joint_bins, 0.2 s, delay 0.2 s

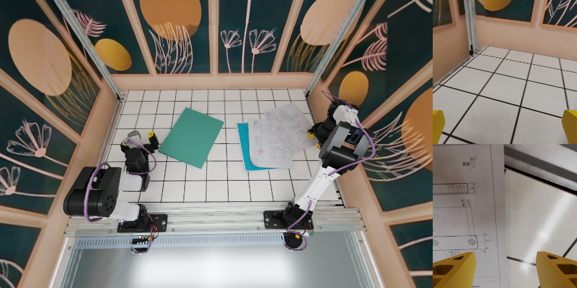R joints -26 122 98 -66 0 41, 355 -500 51, -1 0 -100, -94 -35 1, 47. L joints -2 87 11 69 -18 -6, 353 342 124, 96 27 -12, 28 -96 6, 93. Camera -106 -2 845, 50 -1 -87, -2 -100 0

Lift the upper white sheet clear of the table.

128 129 125 132 128 128 128 128 128 128 128 128 128 255
